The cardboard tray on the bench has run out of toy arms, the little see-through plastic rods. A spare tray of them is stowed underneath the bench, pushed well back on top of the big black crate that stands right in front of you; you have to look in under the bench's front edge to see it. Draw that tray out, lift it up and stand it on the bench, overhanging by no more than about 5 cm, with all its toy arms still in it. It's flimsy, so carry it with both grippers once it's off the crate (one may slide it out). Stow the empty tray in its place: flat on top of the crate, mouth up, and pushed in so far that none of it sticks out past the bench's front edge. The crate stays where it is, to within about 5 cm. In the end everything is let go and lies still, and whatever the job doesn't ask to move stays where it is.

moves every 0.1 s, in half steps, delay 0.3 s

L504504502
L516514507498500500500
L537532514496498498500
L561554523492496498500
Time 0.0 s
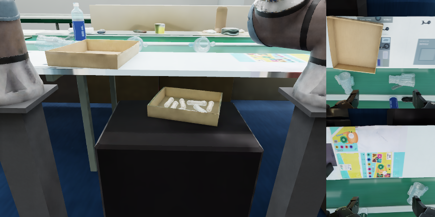C524 R616456473499589545400497503087 L392454477501588548400500503088

L590578529490496497500
L616598529488494499500
L642618526486494499500
L663636517486492501500
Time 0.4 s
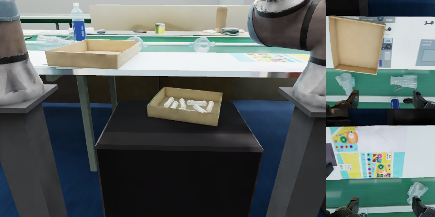C524 R616456473499589545400497503087 L396457478502589546400501502088

L683652506486490503500
L696662489488490505500
L703670468490490507500
L655632469494492506500
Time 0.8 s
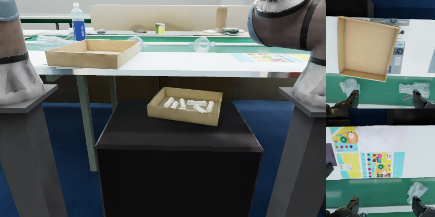C524 R616456473499589545400497503087 L412470481501591541400502499088

L653634451498492506500
L651638435502494508500
L658650417504494508500
L659658401508494508500
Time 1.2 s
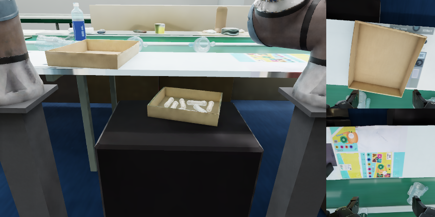C524 R616456473499589545400497503087 L435489479498593537400499495088

L650658387512494507500
L635650380516496505500
L617640377520496503500
L599628378522498501500
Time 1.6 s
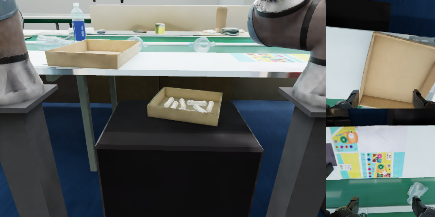C524 R616456473499589545400497503087 L454506470494592538400496493088

L582614385524500499500
L564600394522502497500
L551584407522502495500
L538568422518502493500
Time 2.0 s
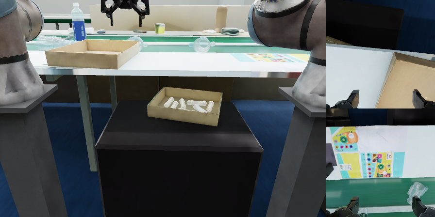C524 R616456473499589545400497503087 L469524456491589545401495490088

L527554438516502493500
L518538457512502495500
L511524473508502498500
L505514486
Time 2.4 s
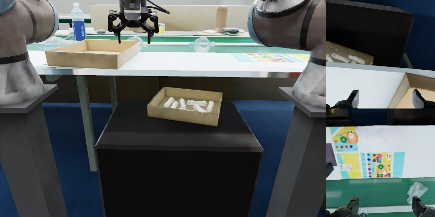C524 R616456473499589545400497503087 L476535444493585552400498491087

L504506494
L502504498
hold
hold
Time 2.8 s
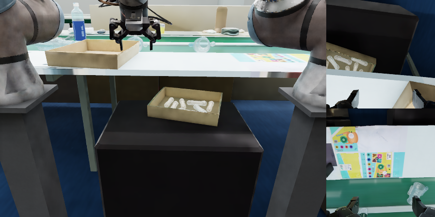C524 R616456473499589545400497503087 L477538440495583556400500491088

hold
hold
hold
R494508494498500500495 L498510500502502500488
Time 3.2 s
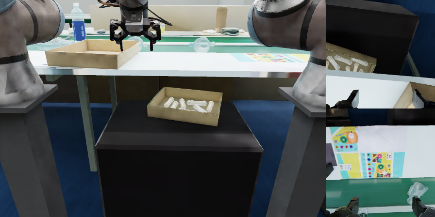C524 R616456473499589545400497503087 L478538440495583556400500492087

R487518489496498498495 L498522500506502500488
R483526483492498498495 L498534500508504500488
R479532479492498496490 L498542500510504499490
R477536477490498497500 L496546502512504499500
R475536477490498497500 L496548502512504499500
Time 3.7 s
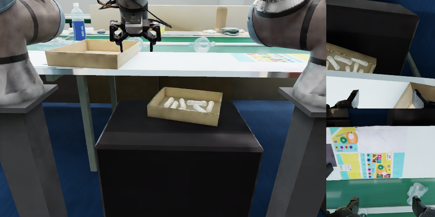C524 R615457472499590544400498503086 L478540440495582557400500492084

R475536477490498497500 L496548502514504501500
R479530481492498496504 L498538502512504501500
R481530479492498498500 L498538502512504501489
R481532479492498498500 L498540500512504499489
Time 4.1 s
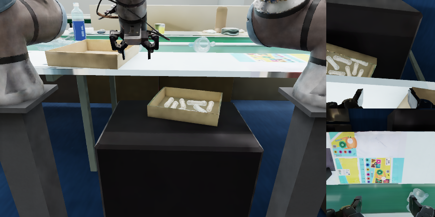C524 R612461470500591541400499502078 L477545440497579561400500494075

R479534477492498500500 L496542500512504499489
R477536477490498501496 L496546500512504499490
R475536477490498501495 L496546502512504499500
R475536475490498501495 L496548502512504501500
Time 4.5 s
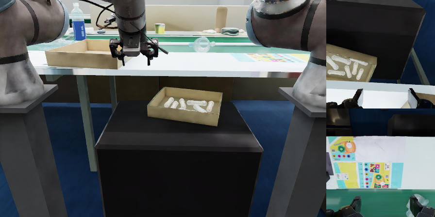C524 R610465468500593537400500501082 L477550440497576565400500496072

R475538475490498501495 L496548502512504501500
R479530479492498500500 L498540502510504501500
R479532479492498498500 L498540502510504499490
R479532479492498498500 L498540502512504499490
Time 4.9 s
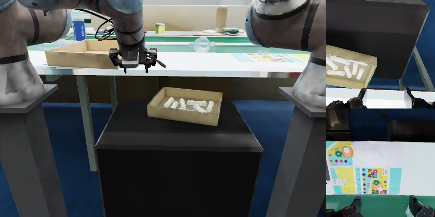C524 R607469465500594534400500500078 L476556441498573569400500497064

R477534479492498498500 L498542504512504499490
R477534477492498500500 L496544504512504499490
R477536477490498501500 L496546506512504499500
R477536477490498501500 L496548506512504499500
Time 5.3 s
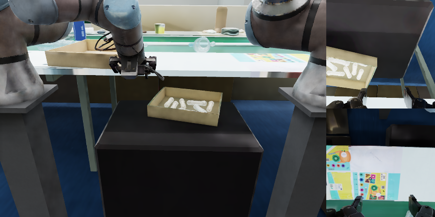C524 R604473462500595530400500500078 L476561441499569572400500499061

R475536475490498501500 L496548506512504499500
R475536475490498499492 L496546508512504499500
R475536475490498499491 L497546510512504499500
R475538475490498499492 L497546512512502501500
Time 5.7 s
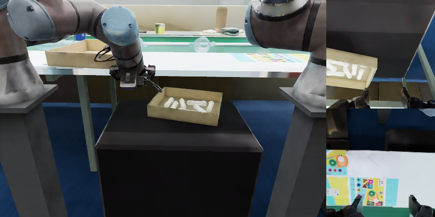C524 R602477460499596527400500499078 L476566442501566575400501501055

R475538475490498501490 L497546512512502501500
R475538475490498501500 L499546514512502501500
R477536475490498501500 L501546512512502499500
R477534477490498501500 L501544512510502499500
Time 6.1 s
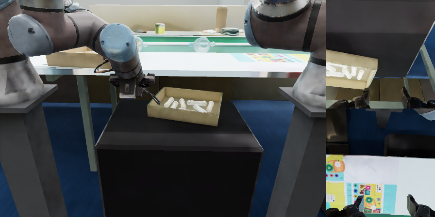C524 R599482457500597522400500498071 L475572443502562579400500502055

R481528481492498500500 L501536510508502500500
R483526483494500498500 L499532510508502500495
R483524485494500498500 L499530512506500500495
R485524485 L499528512506500500495
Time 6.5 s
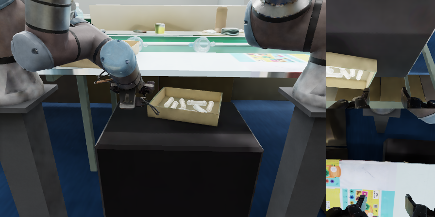C524 R596486454499598518400500497067 L475577444502558582400500503055

R485522487494498500500 L501526512
R487520487 L501524512506500500500
R487518489 L501522512
R489518489496498500500 L501520510
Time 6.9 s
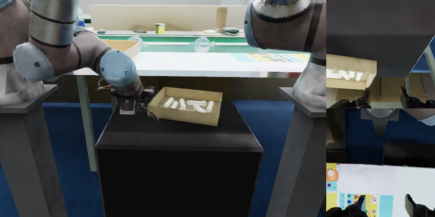C524 R594489452500599516400500497067 L475581446503555583400500503051

R489516489 L501520510
R491514490496500498500 L500518508504500498500
R491514490 L500516508
R492512492 L500514506
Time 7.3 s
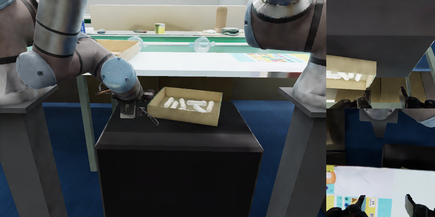C524 R592491451499599514400500496067 L475583447503554584400500503050

R494510492496500500500 L500512506
R494510494 L500512506
R494508494 L500510504502500500500
R496508494 L500510504
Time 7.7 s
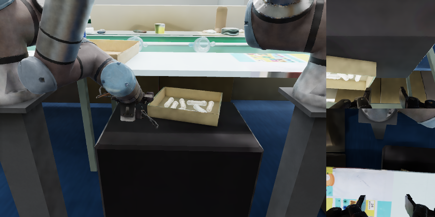C524 R591493450500599513400500496067 L475585448503553585400500504050

R496508494 L500510504
R496508496 L502508504
R496508496498500500500 L502508504502500500500
R496508496 L502508504
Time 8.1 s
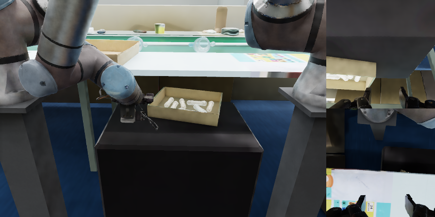C524 R590494449499599512400500496067 L474587449503552585400500504050

R496506496 L500508504
R496506496498500498500 L500508504
R496508496 L500508504502500500500
R496508496498498500500 L500508504
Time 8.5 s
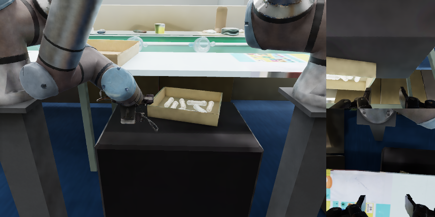C524 R590494449499599511400500496067 L474587449503551586400500504050

R496508496 L500508502
R498506496 L502506502
R498504498 L502506500
hold
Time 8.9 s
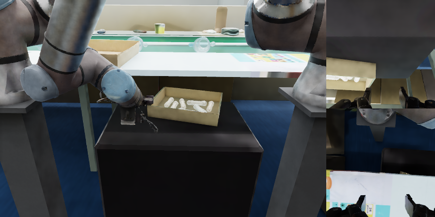C524 R589495448500599510400500496067 L474588450503551586400500504050

hold
hold
hold
hold
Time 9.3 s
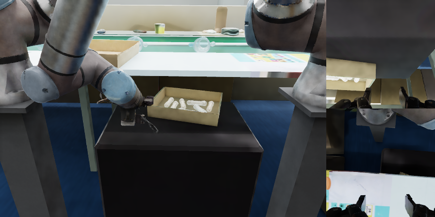C524 R589496448499599510400500495067 L474589450503550586400500504050

R496504496498500498500 L505502512504500500500
R494510492 L505504524506502500500
R491514490496500498500 L508506534510502499500
R489516489494500498500 L510508541510504499500
R489518489 L511510545512504499500
R487520489494500500500 L513510547512504499500
R487520489494498500500 L513510547512504499500
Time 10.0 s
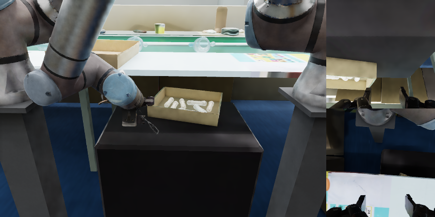C524 R588497447499600509400500495067 L475590452504549587400501504050

R489516491 L510508539510504499500
R489516489494498500494 L508508538510504499500
R489516489494500498494 L508508540510504499500
R489518489494500498494 L510510541510504499500
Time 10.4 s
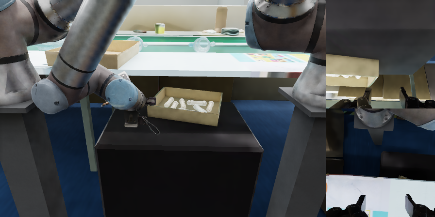C524 R587499446499600507400500495067 L477591457506544589400501506050

R489520489 L511510545510504499500
R487520489496498498500 L511510545512504499500
R487520489496498500500 L511510547512504499500
R487520487494498500500 L511510547512504499500
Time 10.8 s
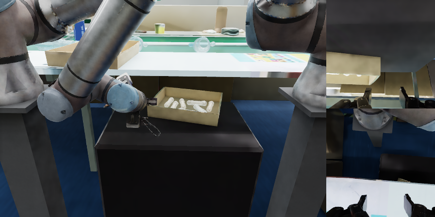C524 R585501444500600505400500494063 L478592462507541591400501508050

R489516489 L508508540510504499500
R491516488 L508508540510504499500
R489516489496500498500 L508508540510504499500
R489518489496500498500 L510508541510504499500
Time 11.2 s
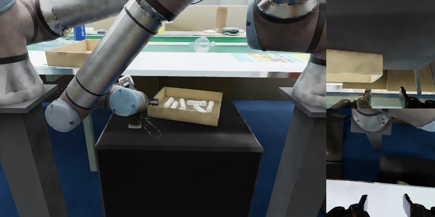C524 R584503443500600503400500494061 L480593468509536593400501510050

R489518489494500498500 L511508545512504499500
R487520489 L511510545512504499500
R487520489494498498500 L511510547512504499500
R487520489 L511510547512504499500
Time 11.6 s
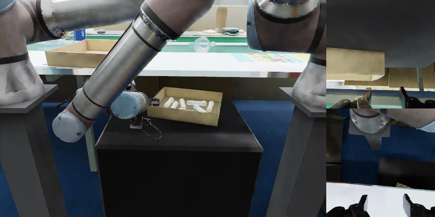C524 R582505441500600501400500493061 L481594472511532594401501511050

R489516491 L508508540510502499500
R489516491496498500494 L508508540506504500500
R489516491496498500494 L508508540
R489518489494498500494 L510510541500506500500
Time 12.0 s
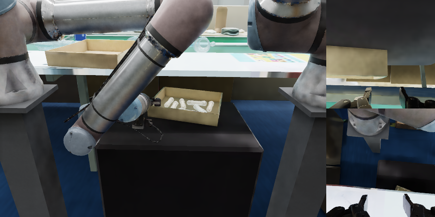C524 R581508440500600499400500493061 L483596478513528595401501513050

R489518489494500498490 L510510543498506500500
R489520489494500498500 L513512545496508502500
R487520489 L513512545496508502500
R487520489494498498500 L515512545496508502500
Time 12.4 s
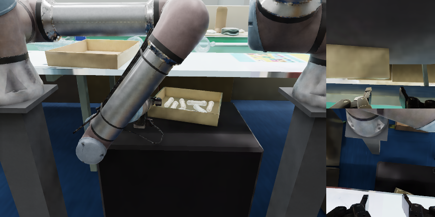C524 R580510439500600497400500492057 L484597483514526595401501515050

R489516491 L512508537498506500500
R489516491 L512510537496506500492
R489516489496498500500 L512510537494506500492
R489518489496500500500 L514510541492506500492
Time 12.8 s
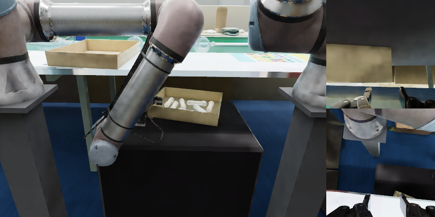C524 R578512437500600494400500492052 L485598488517528595402500518050

R489518489494500500500 L516510543492508502490
R487520489 L517510545492508502500
R487520489494500498500 L517512545490508503500
R487520489 L519512545490508503500
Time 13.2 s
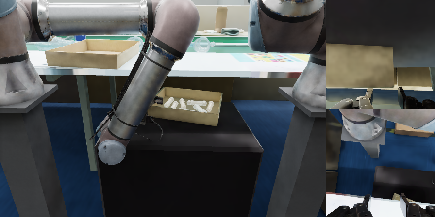C524 R577514436500600493400500491052 L486600493519530593402500520043

R489516491 L516508537492506500500
R489516491496498498500 L516510537492506500500
R489516489 L514512537494506500500
R489518489494498498500 L514514539494506500500
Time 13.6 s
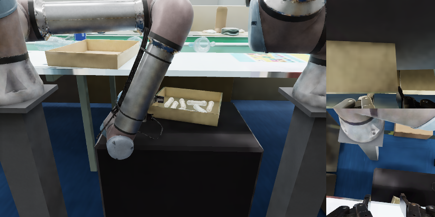C524 R575516434500600490400500491052 L488602498522534592403500523040

R489518489 L514516541492506502500
R489520489494498498500 L516516541492506502500
R487520489 L516518543492506502500
R487520489494498500500 L516518543492506502500
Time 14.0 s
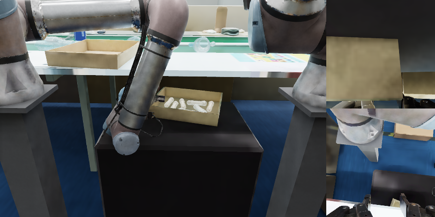C524 R574518433501599489400500491052 L490604502524536590403500525040

R489516491 L514514535494506502500
R491514490 L514512533494506500500
R492512492 L512510529496504500500
R494510492498500498500 L511508525
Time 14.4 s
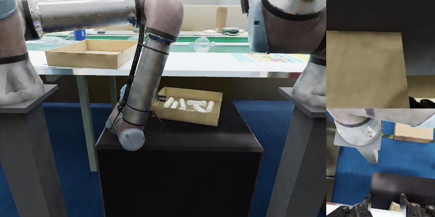C524 R572521432501599486400500490052 L491606507525540588404500528040

R494510494 L509506520496504500500
R496506496 L507504514498502500460
R498504498 L504500508498502500460
L502500506500502500460
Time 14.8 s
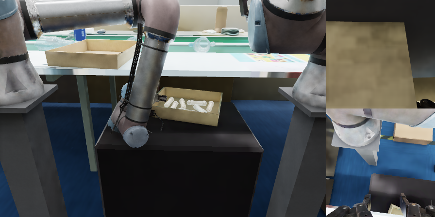C524 R571522431501599485401500490052 L493608511527542587404500529040

hold
L502498502500500500470
L502500500500500500485
L502500500500500500490
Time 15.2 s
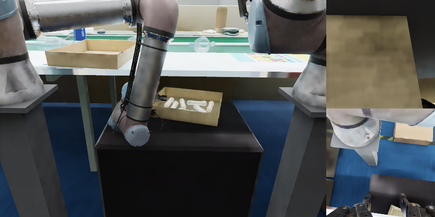C524 R571523430502599485401500490052 L493608512528542586405501530022

L502500500500500500491
L502500500500500502491
hold
hold
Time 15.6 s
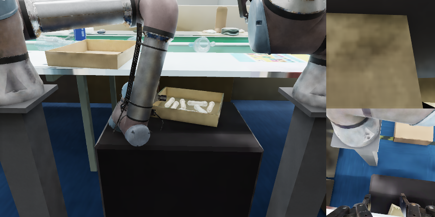C524 R571523430502599485401500490052 L493608512527542586405501530009

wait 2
R498510498 L497496488500498500491
R494518494 L495492478500494500491
R491528490 L490492467498492500491
R489534489 L488492459498490500491
R487538487 L488492457500488500491
R487540487 L485494455500488500491
R485542485 L485494453500488500491
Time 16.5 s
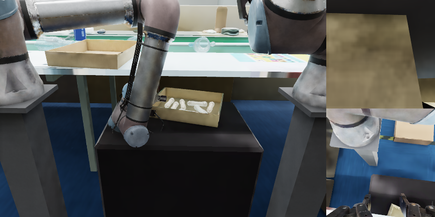C524 R570524430502599485401501490052 L493608510526542587404500528009

R485542485 L485496453500488500491
R487540485 L485496455500488500491
R487540487 L485496455500488500491
R487540487 L485498455500488500491
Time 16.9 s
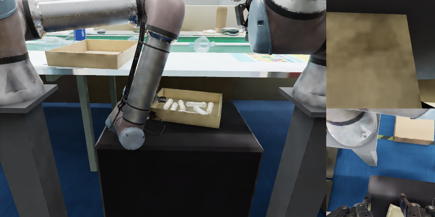C524 R569529428502599485401501490052 L491607505521543588403500523009

R487540487 L485498453500488500491
R485540487 L485498453500488500491
R485542485 L485496453500488500491
R485542485 L485496453502488500491
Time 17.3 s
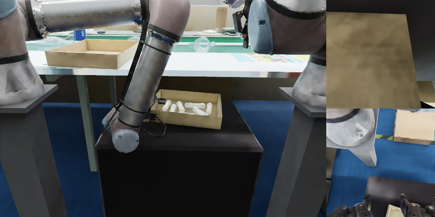C524 R568534427502599485401501490052 L489607499517543589402500518009

R485542485 L485496453502488500491
R489534489 L490496463502492500491
R489532489 L490496463500492500491
R487534491 L490496461500492500491
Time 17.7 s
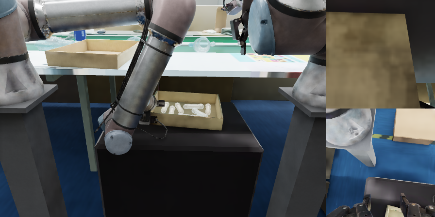C524 R566539425502599485401501490052 L487608494512543590401500513009

R487536491 L488496459500490500491
R485538489 L485496455500490500491
R485540489 L485494453500490500491
R485542489 L485494453500490500491
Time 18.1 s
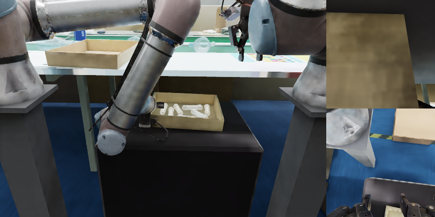C524 R565543424502599485401501490052 L486608489509543590400500510009

R485542489 L485494453500490500491
R487534491 L488496463502492500491
R487534491 L488496463502492500491
R485534491 L488496461502494500491
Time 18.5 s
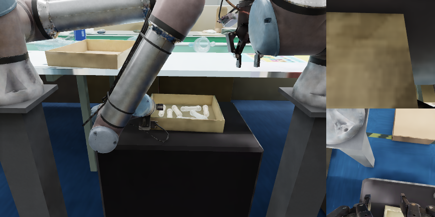C524 R563548423502599485401501490052 L484608483505543590400500505009

R485536491 L488496459500494500491
R483538491 L487496455500492500491
R483540491 L487496455500492500491
R483540491 L485496453500492500491
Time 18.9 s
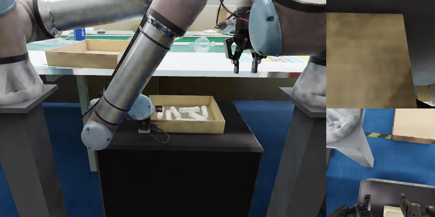C524 R561552422502599485401501490052 L483608478502543591400500502009

R483542491 L485496453500492500491
R488534493 L488496463500494500491
R488534493 L488496463
R486534493 L488496461500494500491
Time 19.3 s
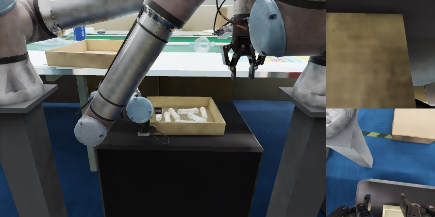C524 R560557421502599485401501490052 L481607473499543590400500499009

R486536493 L488498457
R484538493 L485498455500494500491
R484540495 L485498453
R484540495 L485496453500494500491
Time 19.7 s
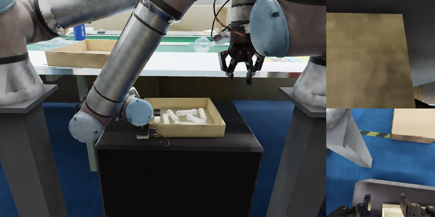C524 R558561420502599485401501490052 L480607468497543590400500496009

R482542495 L485496453
R486534495 L488496463
R486534495 L488496463
R486534495 L488498461500496500491
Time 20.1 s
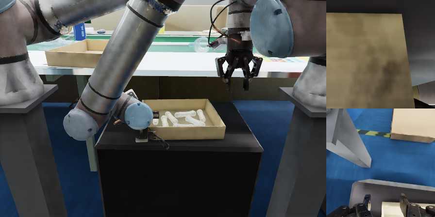C524 R556565419502599485401501490052 L478607463495543590400500494009

R484536495 L486498459
R482538497 L485498455
R482540497 L485498455
R482540497 L485496453500496500491
